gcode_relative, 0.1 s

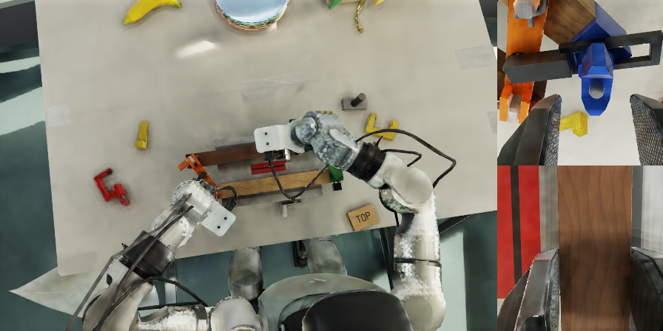R 327 23 83, 0 42 -91, 100 4 2, 30. L 236 215 143, 20 19 -96, -72 70 -1, 33. Camera 176 101 833, 16 -2 -99, -10 -99 0

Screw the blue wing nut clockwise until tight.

T1 G91 G1 X0.0 Y0.0 Z0.0 A0.0 B0.0 C0.0 S0.0
T2 G91 G1 X0.4 Y0.5 Z-3.5 A0.0 B0.0 C0.0 S34.0
